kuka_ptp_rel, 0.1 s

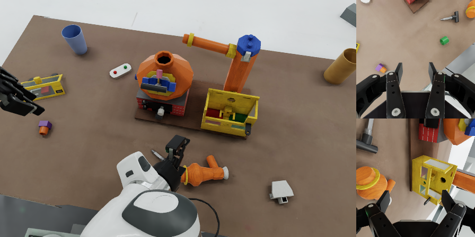R joints 23 1 48 -126 -58 109 18, 340 18 166, 73 -28 -63, 65 1 76, 87. L joints -28 -48 20 -138 3 101 30, 348 382 301, 12 -23 -97, -64 -76 11, 50. Camera 140 4 763, 45 8 -89, 19 -98 1

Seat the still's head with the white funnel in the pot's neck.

R: PTP_REL {A1 0.34, A2 -0.68, A3 0.06, A4 -1.10, A5 2.28, A6 1.10, A7 -1.63}
R: GRIP(87.5)
